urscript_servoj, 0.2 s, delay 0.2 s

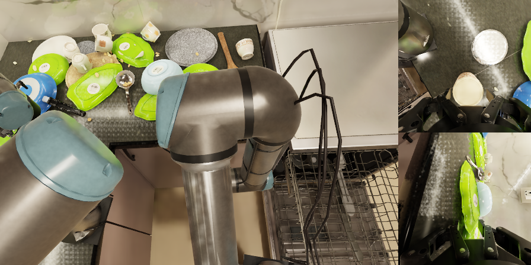R joints 104 -42 135 -248 -79 85, 455 94 37, 74 53 -41, 34 24 91, 50. L joints -32 -60 -145 -65 90 78, 213 477 99, 0 0 -100, 17 99 0, 87. Camera 38 -145 794, 40 20 -89, 32 -95 -7
servoj([1.8112, -0.7291, 2.3511, -4.3315, -1.3765, 1.4878]) # right
rq_move(109) # right
servoj([-0.5584, -1.0516, -2.5392, -1.1272, 1.5698, 1.3605]) # left
rq_move(0) # left

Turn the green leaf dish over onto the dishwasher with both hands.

servoj([1.8326, -0.7648, 2.2788, -4.1969, -1.3983, 1.4917]) # right
rq_move(110) # right
servoj([-0.7320, -1.2923, -2.1785, -1.6196, 1.4233, 1.3397]) # left
